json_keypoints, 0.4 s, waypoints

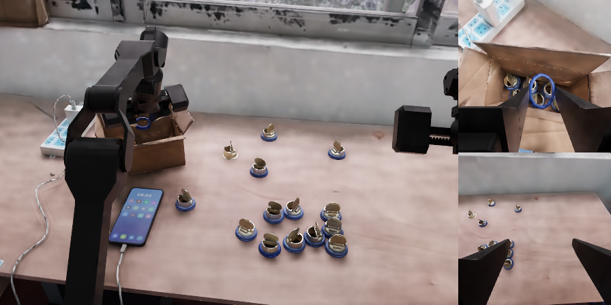R 350 -230 279, 77 0 -64, 0 -100 1, 85. L 564 340 120, 43 32 -85, 61 -80 0, 34. Camera -197 -1 623, 79 14 -59, 18 -98 0
{"right": {"points": [258.1, -230.2, 356.0, 349.8, -177.7, 278.5, 350.2, -283.1, 279.3]}, "left": {"points": [512.9, 301.1, 221.3, 580.5, 318.2, 120.0, 547.9, 360.9, 119.7]}}

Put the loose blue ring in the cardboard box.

{"right": {"points": [258.0, -230.2, 356.0, 349.8, -177.7, 278.6, 350.2, -283.1, 279.4]}, "left": {"points": [518.2, 304.2, 198.1, 582.1, 318.2, 94.1, 549.9, 360.6, 93.6]}}
